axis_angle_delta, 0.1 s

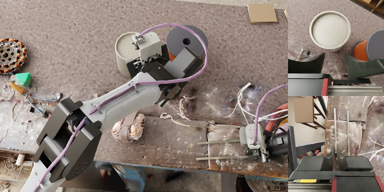R 209 -282 18, -1 67 -74, 100 1 -1, 10. L 456 4 60, 76 38 -52, 46 -88 3, 70. Camera -4 5 845, 43 0 -90, 0 -100 0

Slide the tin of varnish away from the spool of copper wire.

right position: 0.0 -0.1 0.5; rotation: -0.92 0.39 -0.03 0.6; gripper: 0.0
left position: 0.9 1.8 -1.7; rotation: 0.55 0.83 -0.13 2.9; gripper: 7.0
